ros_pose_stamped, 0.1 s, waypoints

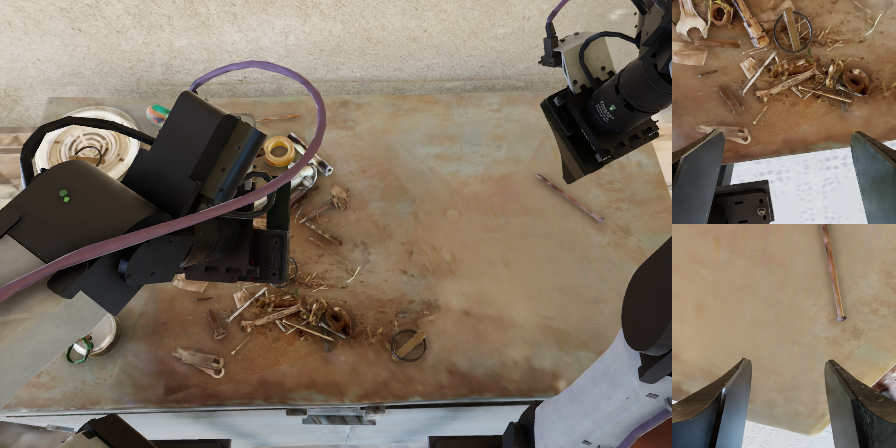R 353 -331 147, 23 8 -97, 46 -89 4, 47. L 213 95 186, 46 -13 -88, -11 -99 9, 83. Camera 6 -6 692, 44 -1 -90, -1 -100 0
right_pose: {position: {x: 0.3525, y: -0.3312, z: 0.1468}, orientation: {x: -0.963, y: -0.238, z: -0.122, w: 0.009}}
right_gripper: {position: 0.0470}
left_pose: {position: {x: 0.2128, y: 0.0950, z: 0.1858}, orientation: {x: 0.969, y: -0.043, z: 0.238, w: 0.056}}
left_gripper: {position: 0.0827}

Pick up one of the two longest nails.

right_pose: {position: {x: 0.3678, y: -0.3394, z: 0.1192}, orientation: {x: -0.956, y: -0.266, z: -0.119, w: 0.019}}
right_gripper: {position: 0.0381}
left_pose: {position: {x: 0.2131, y: 0.0720, z: 0.1771}, orientation: {x: 0.966, y: -0.007, z: 0.256, w: 0.038}}
left_gripper: {position: 0.0778}
